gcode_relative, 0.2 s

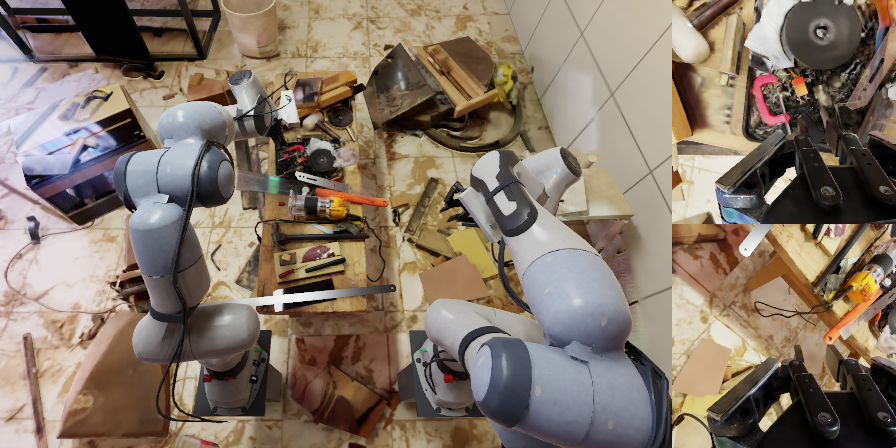R 339 -295 251, 17 44 -88, 65 62 44, 30. L 687 195 118, 11 -23 -97, -97 -24 -6, 25. Camera -164 11 1118, 48 0 -88, 0 -100 0

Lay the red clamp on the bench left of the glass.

T1 G91 G1 X0.0 Y0.0 Z0.0 A0.0 B0.0 C0.0 S30.2
T2 G91 G1 X9.8 Y-1.5 Z-3.6 A-0.7 B0.2 C1.6 S25.2
